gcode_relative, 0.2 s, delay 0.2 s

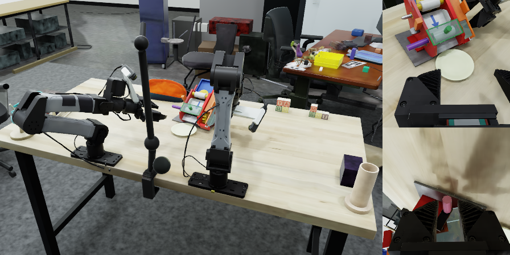R 402 -147 40, 45 30 -84, -89 17 -41, 32. L 228 78 131, 68 -66 -32, -70 -72 2, 93. Camera -879 -484 740, 81 31 -49, 36 -93 0

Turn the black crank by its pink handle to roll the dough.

T1 G91 G1 X-0.1 Y-0.4 Z-0.7 A0.0 B0.2 C0.0 S12.5
T2 G91 G1 X0.0 Y0.0 Z0.0 A0.0 B0.0 C0.0 S93.4
